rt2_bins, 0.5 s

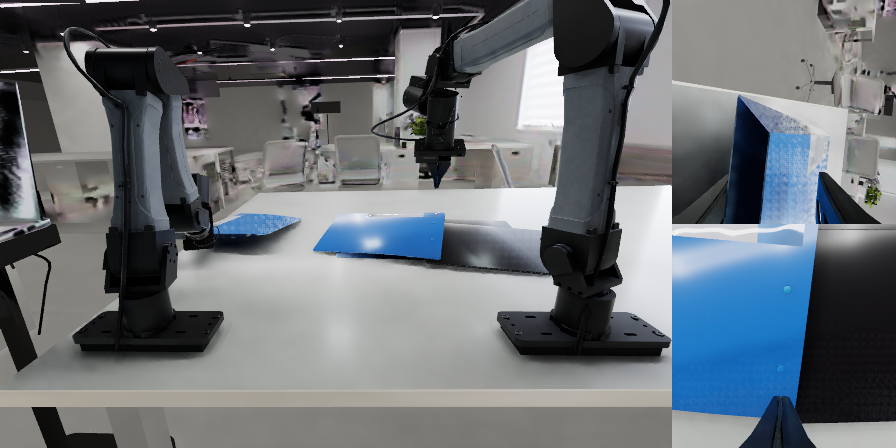R 332 -185 173, 31 -7 -95, -19 -98 1, 1. L 372 402 44, 83 38 -40, 40 10 91, 40. Camera -408 8 307, 95 5 -30, 4 -100 -3

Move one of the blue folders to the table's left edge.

0 128 128 128 128 128 128 254 99 126 125 112 154 129 125
